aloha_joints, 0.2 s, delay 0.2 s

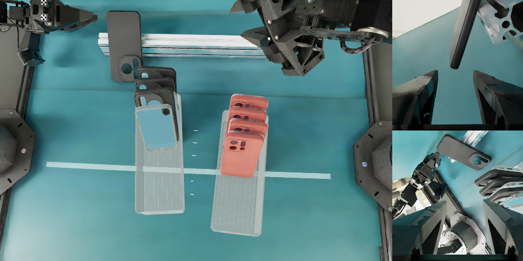R joints -8 -12 -2 -24 70 130, 130 -82 365, 46 48 -75, -56 -50 -66, 34. L joints 89 26 40 -89 87 -90, 303 249 104, -3 -100 -4, 42 3 -91, 33. Camera -158 -31 790, 28 3 -96, 4 -100 -2
[1.548, 0.453, 0.695, -1.553, 1.527, -1.567, 0.48, -0.137, -0.213, -0.036, -0.411, 1.224, 2.266, 0.49]

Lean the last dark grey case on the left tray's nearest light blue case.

[1.474, 0.466, 0.683, -1.610, 1.503, -1.593, 0.50, -0.133, -0.211, -0.052, -0.424, 1.210, 2.259, 0.49]
